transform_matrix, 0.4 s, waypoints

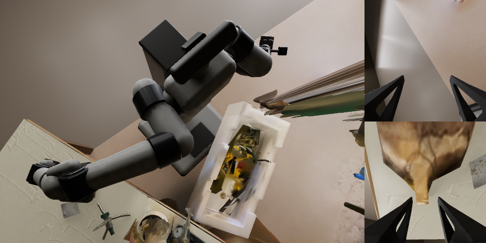R -109 -586 35, -3 -10 -99, 53 -84 7, 51. L 36 587 -209, -8 63 -77, 61 -58 -54, 89. Base. Camera 197 -209 1134, -13 12 -98, 68 73 0
right matrix: 0.845 0.535 -0.028 -0.109 0.530 -0.842 -0.098 -0.586 -0.076 0.068 -0.995 0.035; gripper: 0.051
left matrix: 0.788 0.610 -0.080 0.036 0.514 -0.581 0.631 0.587 0.339 -0.538 -0.772 -0.209; gripper: 0.089
base: 0.000 0.000 0.000

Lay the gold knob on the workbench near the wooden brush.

right matrix: 0.845 0.535 -0.028 -0.100 0.530 -0.842 -0.098 -0.566 -0.076 0.068 -0.995 0.077; gripper: 0.052
left matrix: 0.787 0.612 -0.080 0.036 0.514 -0.579 0.633 0.587 0.341 -0.539 -0.770 -0.209
